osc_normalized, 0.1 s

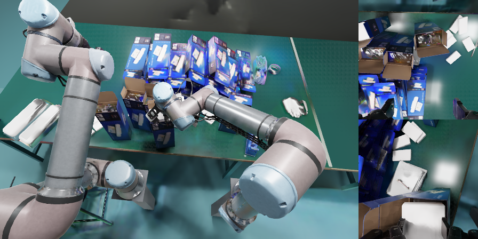R 339 148 387, 31 5 -95, -92 -25 -31, 54. L 370 435 688, 46 4 -89, -1 100 3, 87. Camera -194 46 1226, 51 3 -86, 9 -100 2

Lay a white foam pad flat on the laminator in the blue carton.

[0.000, 0.001, -0.005, -0.005, 0.001, 0.000, 0.09, 0.000, 0.000, 0.000, 0.000, 0.000, 0.000, -1.00]
